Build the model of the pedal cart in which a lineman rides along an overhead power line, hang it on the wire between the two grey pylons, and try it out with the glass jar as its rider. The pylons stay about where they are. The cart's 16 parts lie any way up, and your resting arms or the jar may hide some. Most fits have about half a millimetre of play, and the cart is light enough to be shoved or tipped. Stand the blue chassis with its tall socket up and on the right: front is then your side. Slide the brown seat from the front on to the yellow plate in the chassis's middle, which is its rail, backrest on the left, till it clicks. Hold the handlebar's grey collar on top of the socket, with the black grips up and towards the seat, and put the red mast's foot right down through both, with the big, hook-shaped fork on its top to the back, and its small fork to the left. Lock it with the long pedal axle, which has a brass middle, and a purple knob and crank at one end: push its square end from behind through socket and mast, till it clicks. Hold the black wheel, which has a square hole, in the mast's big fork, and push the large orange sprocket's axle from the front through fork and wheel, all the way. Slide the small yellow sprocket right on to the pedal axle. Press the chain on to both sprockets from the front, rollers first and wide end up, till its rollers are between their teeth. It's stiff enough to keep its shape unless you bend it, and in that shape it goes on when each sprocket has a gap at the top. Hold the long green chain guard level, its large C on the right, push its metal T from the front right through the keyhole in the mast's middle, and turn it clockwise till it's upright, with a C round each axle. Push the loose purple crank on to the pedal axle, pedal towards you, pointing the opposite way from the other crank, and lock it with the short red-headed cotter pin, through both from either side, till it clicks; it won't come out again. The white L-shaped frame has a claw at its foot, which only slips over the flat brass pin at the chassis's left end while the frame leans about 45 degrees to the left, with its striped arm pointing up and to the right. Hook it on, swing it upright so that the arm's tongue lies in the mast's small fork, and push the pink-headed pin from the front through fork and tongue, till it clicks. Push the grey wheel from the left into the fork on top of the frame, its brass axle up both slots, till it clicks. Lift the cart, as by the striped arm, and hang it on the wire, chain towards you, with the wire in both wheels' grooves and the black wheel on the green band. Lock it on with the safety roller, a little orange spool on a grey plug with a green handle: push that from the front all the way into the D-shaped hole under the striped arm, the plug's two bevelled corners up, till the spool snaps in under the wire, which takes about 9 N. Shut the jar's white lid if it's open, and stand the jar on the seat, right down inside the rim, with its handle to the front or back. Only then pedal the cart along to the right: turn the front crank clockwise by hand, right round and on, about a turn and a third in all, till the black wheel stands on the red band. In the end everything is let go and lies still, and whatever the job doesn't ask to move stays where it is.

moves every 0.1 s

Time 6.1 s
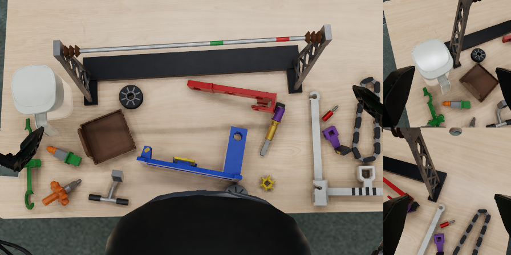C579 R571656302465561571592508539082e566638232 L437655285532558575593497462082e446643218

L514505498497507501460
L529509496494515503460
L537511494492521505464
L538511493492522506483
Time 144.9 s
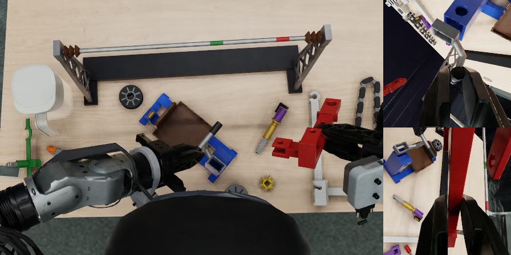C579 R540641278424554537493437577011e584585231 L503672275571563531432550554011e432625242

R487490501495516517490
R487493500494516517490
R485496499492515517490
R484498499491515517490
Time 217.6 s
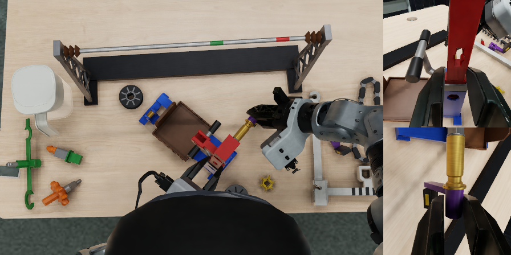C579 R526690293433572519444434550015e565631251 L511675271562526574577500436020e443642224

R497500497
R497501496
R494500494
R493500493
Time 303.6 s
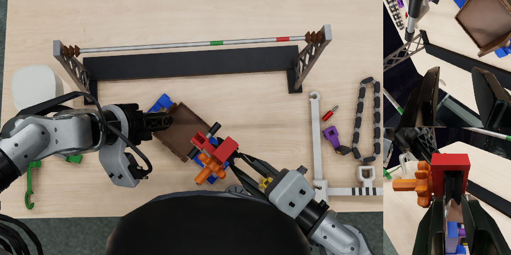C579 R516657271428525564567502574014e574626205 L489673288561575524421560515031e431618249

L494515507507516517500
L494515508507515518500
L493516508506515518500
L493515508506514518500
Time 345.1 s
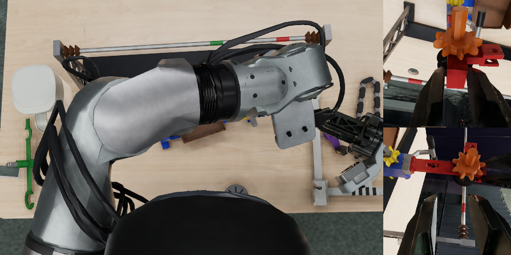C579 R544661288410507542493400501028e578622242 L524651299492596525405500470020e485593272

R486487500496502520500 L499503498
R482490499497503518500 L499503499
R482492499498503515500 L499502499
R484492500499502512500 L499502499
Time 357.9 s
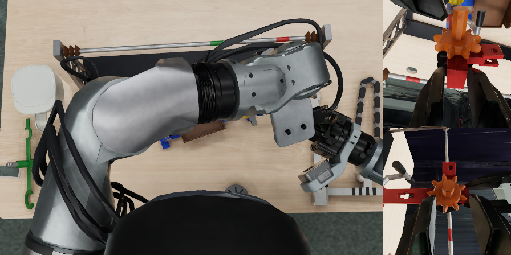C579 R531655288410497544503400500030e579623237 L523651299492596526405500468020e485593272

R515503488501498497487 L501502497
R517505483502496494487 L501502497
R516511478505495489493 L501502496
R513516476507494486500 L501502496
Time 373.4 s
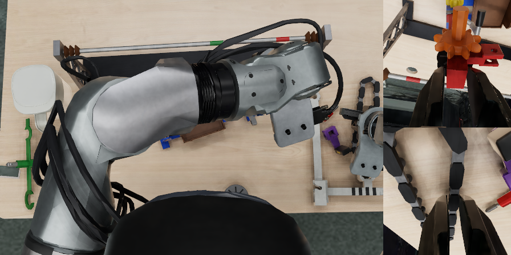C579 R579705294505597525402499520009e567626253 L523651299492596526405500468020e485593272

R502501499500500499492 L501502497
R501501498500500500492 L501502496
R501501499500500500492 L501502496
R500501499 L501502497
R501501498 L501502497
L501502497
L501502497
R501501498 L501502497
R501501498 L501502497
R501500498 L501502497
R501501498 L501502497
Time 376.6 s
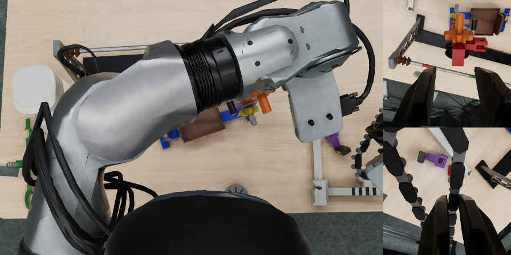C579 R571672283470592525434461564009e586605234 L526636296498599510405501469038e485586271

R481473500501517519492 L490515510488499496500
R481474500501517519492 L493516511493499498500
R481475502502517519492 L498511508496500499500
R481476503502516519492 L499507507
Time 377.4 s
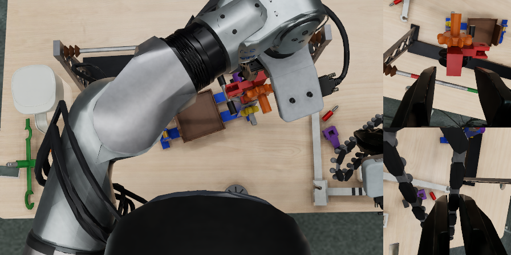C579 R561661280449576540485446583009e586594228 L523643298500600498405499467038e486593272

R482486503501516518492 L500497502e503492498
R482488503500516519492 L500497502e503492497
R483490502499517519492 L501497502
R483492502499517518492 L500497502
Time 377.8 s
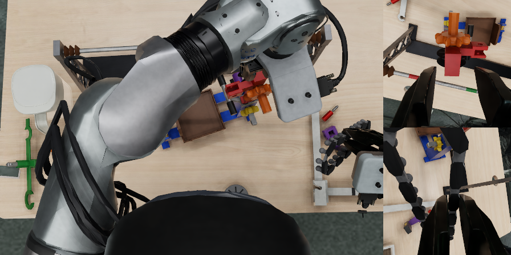C579 R555658280443565551513446583009e586593227 L523643298499600498405498468038e486592272

R483495501499517518492 L501496502
R483496502499517518492 L501496502
R483498501498517518492 L501495502
R483499502498517518492 L501495502
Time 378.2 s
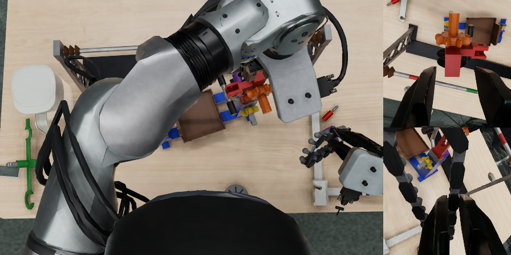C579 R550657281443553562540453578009e587596225 L523643298499600498405498468038e486592272

R484502502498517518492 L501495502
R484503502498516518492 L501495503
R484505502498516517492 L501495502
R484506503498516517492 L500496502e503493497
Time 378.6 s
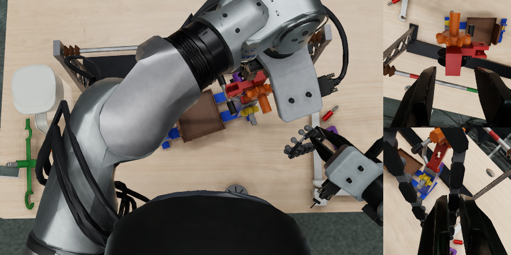C579 R546659281446544571562464570009e587603222 L523643298499600498405499468038e486592272

R484507504498516517492 L500497502e503492497
R484508505498516517492 L500498501
R484509505498516517492
R485510505499515517492 L500497502
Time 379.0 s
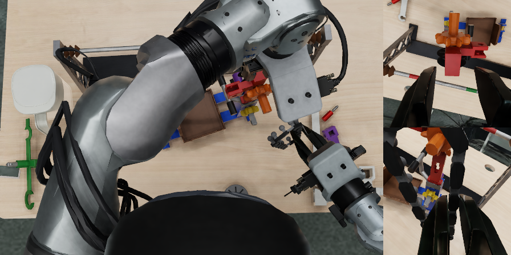C579 R539662284454534582583482554009e584616219 L523643298499600498405499468038e487590271

R492507503499510511492 L501496502
R494507503499508509492 L501496502
R493505504500508509492 L501496502
R491505504500509510492 L501497502
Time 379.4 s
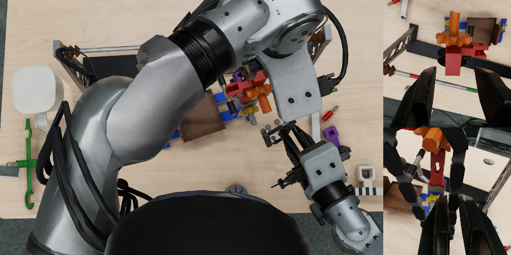C579 R537666285460530587590493544009e580624217 L523643298499600498405499468038e487590271

R493504503500507508492 L501497502
R494502503500506507492 L501497502
R494502503500505507492 L500497502
R494502503500505507492 L500497502
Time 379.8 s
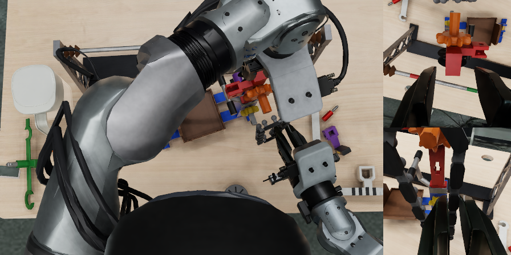C579 R535668286465529589593500537009e577628216 L523643298499600498405499468038e487590271

R496500502501504505492 L500497502
R496499501501503504492 L500497502
R496499501501503504492 L500497502
R496498501501502504492 L500497502
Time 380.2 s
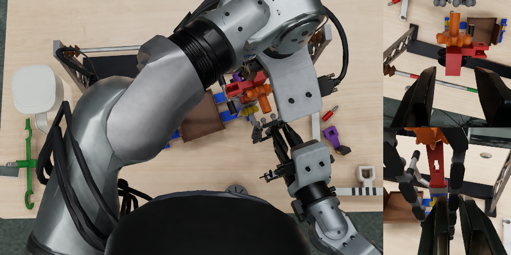C579 R534670287467528590594503533009e575630216 L523643298499600498405499468038e487590271

R497497501501501503492 L500497502e503495498
R497496500 L500497502e503495498
R497496500 L500498502
R497495500
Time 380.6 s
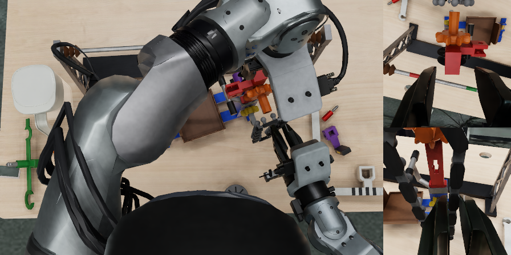C579 R535670287468528591595504532009e574631216 L523643299499600498405499468038e488589271

R497495500 L501498501
R496495500 L501498501
R497495500 L501498501
R496495500 L501498501
R496495500 L501498501
R496495500 L501498501
R497495500 L500498501
R497495500 L500498501
R497496500 L500498501
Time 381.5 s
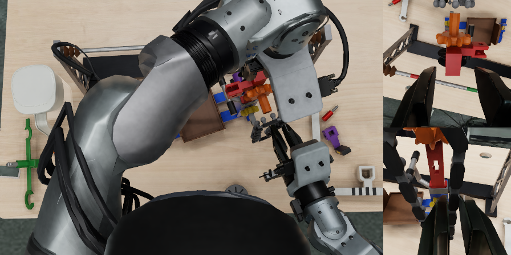C579 R534670287468527591594504533009e574631216 L523643298499600498405499468038e488589271

R497496500 L500498502
R497496500 L500498502
R497496500 L500498502
R498496500 L500498502
R498496500 L500498502
R498497500 L500498501
R499497500
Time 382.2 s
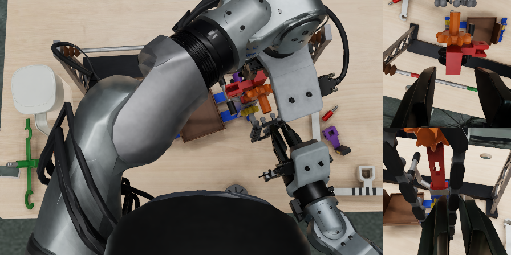C579 R534670287468527591594504533009e574631216 L523643299499600499405499468038e488589271

R499498500
R499498500
R499498500
R499498500
R499498500
R499498499
R498498503 L500508501
R497498506500501502492 L501515501
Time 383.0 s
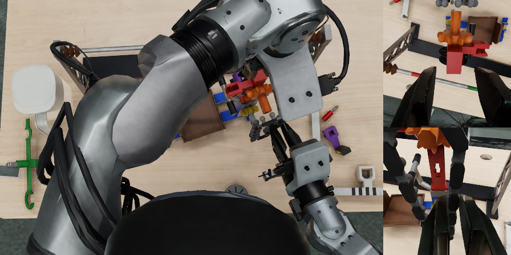C579 R534669287467526591594505533009e574631216 L523643299500600499405500468038e488589271

R496499508 L500520501
R498500507 L500519501501499501500
R499500505 L499515501
R499500506 L499513500
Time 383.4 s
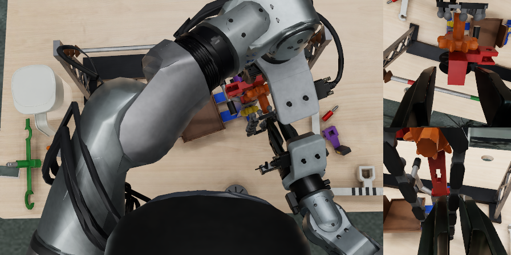C579 R533669289467526591595506532009e574632218 L524648299501600499406500466038e488592271

R498500507 L499512499
R499500506 L499510499
R500500506 L499508500
R499499507 L499507500
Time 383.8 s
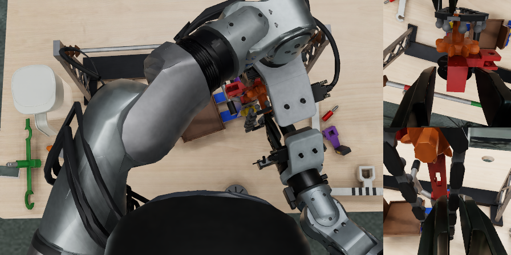C579 R532669292468526591595506532009e573633219 L524651299500600499406500466038e488593271

R499499506 L500505500
R500499505 L500503500
R500499505 L500503500
R500499505 L499503500500501501461
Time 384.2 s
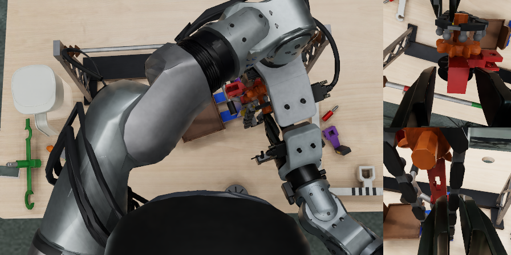C579 R531669293468526591595506532009e573633220 L524651299500600499406500466031e489593271

R500499504 L499503500500501501461
R500499502 L499503499500501501476
R500498502 L499503499500501501480
R500498502 L499503499500501501480
R500498502 L499503499500501501480
R501498502 L499503499
R501498501 L499503499
R501498501 L499503499
R501498501 L499503499
R501498501 L499503499
R501498501 L499502499
L499503499
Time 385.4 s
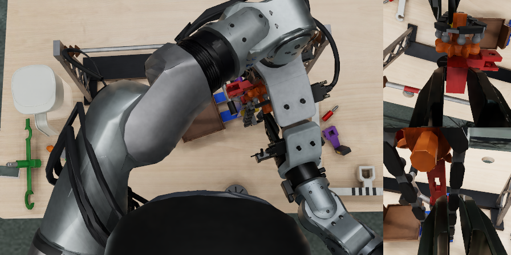C579 R531669294468526591595506532009e572633221 L524651299500600500406500467020e489594271

L499503499
L499502499
L499502499
L499503499
L499503499
L499502499
R499500501500500501492 L499502499
R499500501500500502492 L499503499
R499501502 L499503499
R500501503 L499502499
R499501503 L499502499
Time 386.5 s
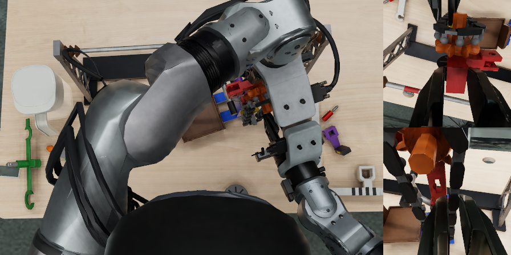C579 R531669294468526591595508532009e572634221 L524651299500600500406500467020e489593271

R499500504 L499503499
R499500504 L499503499
R500501504 L499502499
R499501504 L499502499
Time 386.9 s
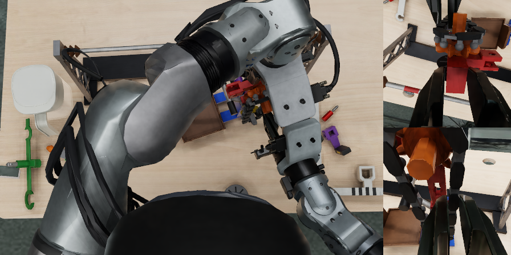C579 R531669295468525591595508532009e572634222 L524651299500600500406500467020e489593271

R499501504 L499503499
R499501504 L499503499
R499500504 L499502499
R499500504 L499502499
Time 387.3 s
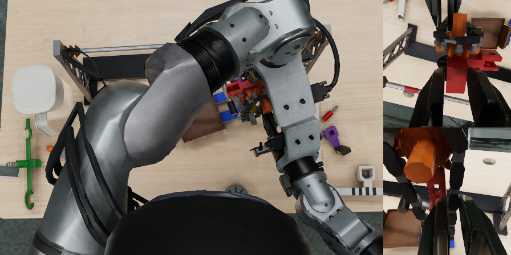C579 R531669296468526591595508531009e572634222 L524651299500600500406500467020e489593271

R499500504 L499503499
R499500504 L499503499
R499500505 L499502499
R499500505 L499502499
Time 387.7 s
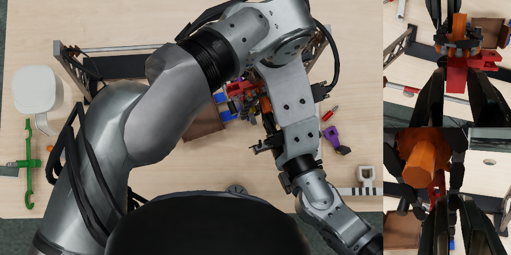C579 R530669297468526591595508531009e571635223 L524651299500600500406500467020e489593271

R499500505 L499502499
R499500504 L499503499
R499500504 L499503499
R499499504 L500502499
R499499504 L500502499
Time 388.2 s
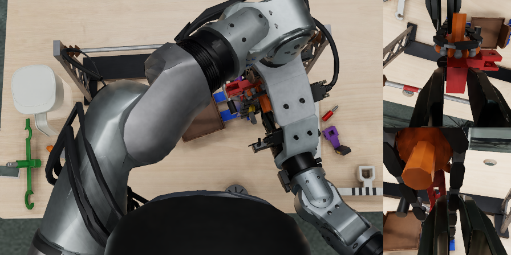C579 R530669297467526591595508532009e571635223 L524651299500600500406500466020e489593271

R500499502 L500502498
R500500500 L500503498
L500503498
L500502498
L500502498
L500502498
L500502498
L500502498
L500502498
L501502498
L500502498
L500502498
R500499500500500500514 L500502498
R500499500500500500511 L500502498
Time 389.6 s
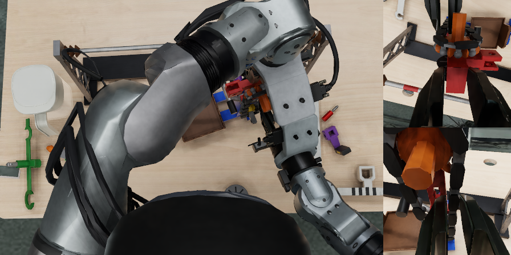C579 R530669298467526591595508532015e571635223 L523651299500600500406500466020e489594271

R500499500500500500507 L500502498
L500502498
L500502498
L500502498
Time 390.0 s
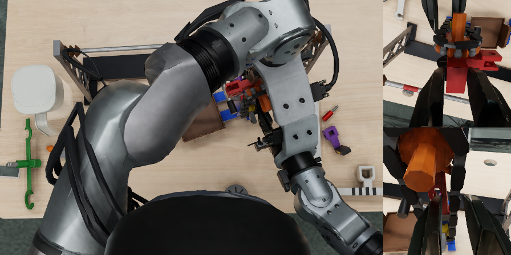C579 R530669298467526591595508532019e571635223 L523651299500600500406500466020e489594271

R501500499 L500502498
R501500498 L500502498
R503499493 L500502498
R504497489 L500502498
R505494486 L500502498
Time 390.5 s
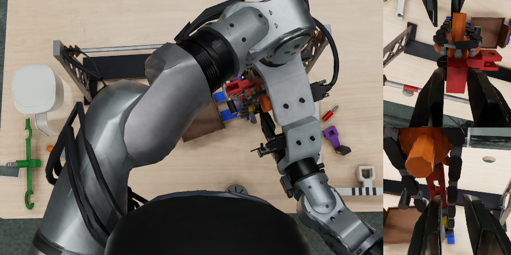C579 R531669295468527591595508531019e572634222 L523651299500600500406500466020e489594271

R504493487 L500502498
R503494488 L500502498
R503494490 L500502498
R502495493 L500502498
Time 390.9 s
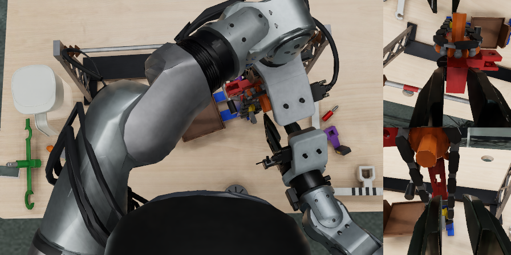C579 R533668290468527591595508531019e574631218 L523651299500600500406500466020e489594271

R502496494 L500502498
R502497493 L500502498
R502497492 L500502498
R502497493 L500502498
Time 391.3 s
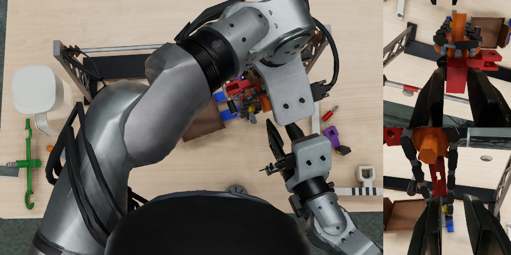C579 R533667288468526591595508531019e575630216 L523651299500600500406500466020e489594271

R501497496 L500502498
R500498498 L500502498
L500502498
L500502498
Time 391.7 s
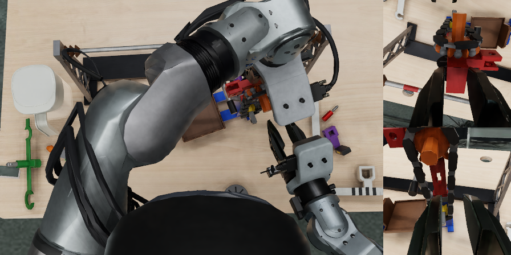C579 R534666288468526591595508531019e575630216 L523651299500600500406500466020e489594271

L500502498
L500502498
L500502498
L500502498
L500502498
L500501499
L500501500
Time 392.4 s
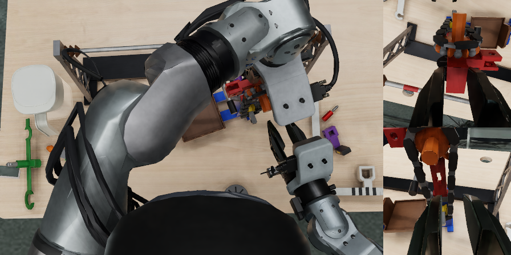C579 R534666288468526591595508531019e575630216 L524651299500600500406500467020e489594271

L500501500500500500520
L500501500500499500519
L500501499500499500515
hold
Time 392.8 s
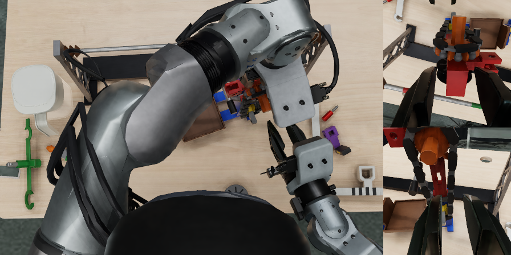C579 R534666287468526591595508531019e575630216 L524652299499600499405499467038e489594271

hold
L499498502
L499498502
L500497502
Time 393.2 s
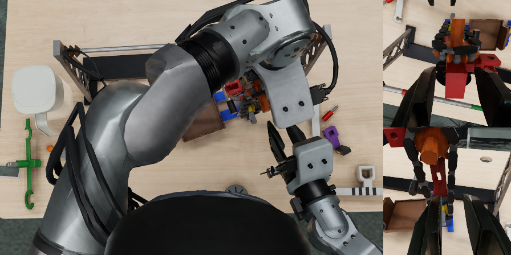C579 R534666287468526591595508531019e575630216 L523652298499600499406499467038e489594271

L500496503
L500492503
L501488502
L501481502
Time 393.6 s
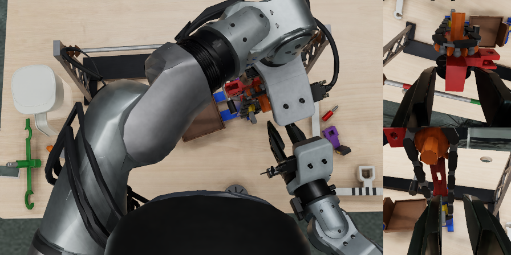C579 R534666287468526591595508531019e575630216 L523651299499600500406499467038e489593271

L501477500
L502479499
L502483498
L496486497496498499500
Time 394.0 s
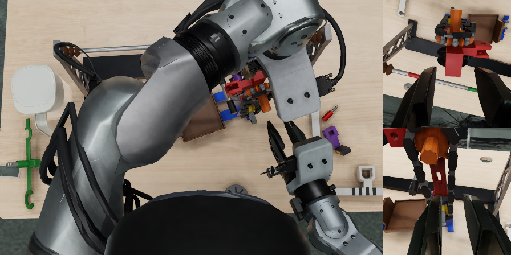C579 R534666287468526591595508531019e575630216 L523644300498600500406499466038e487589271

L489487496493495499500
L478487493488491497500
L471486489485489496500
L478489489488492496500
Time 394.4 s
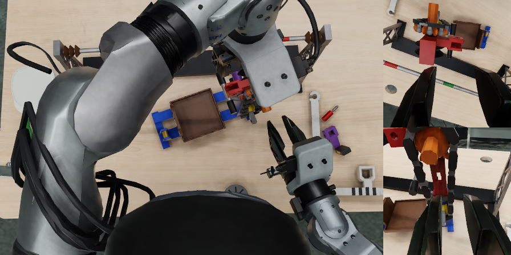C579 R534666287468526591595508531019e575630216 L513640298501599487410495456038e479587272

L479494486489495493500
L475496484490495490500
L474496485490495489500
L476502481492497489500
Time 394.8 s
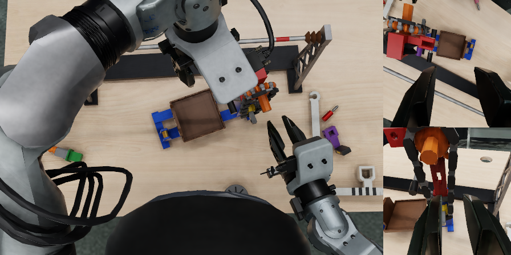C579 R534666287468526591595508531019e575630216 L504639295510597477414497449038e468584272

L474506481494497487500
L470509480494496487500
L471513480495496488500
L471515481496495489500
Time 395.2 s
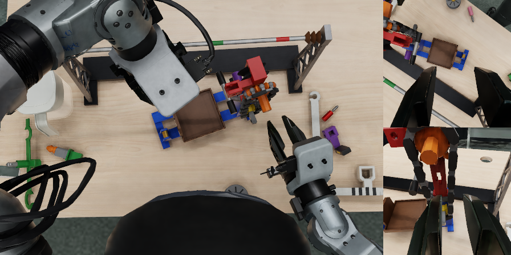C579 R534666287468526591595508531019e575630216 L491642289529591472420508441038e451584268

L471516481497495489500
L482511486498498492500
L483512487499497494500
L479515487499495495500
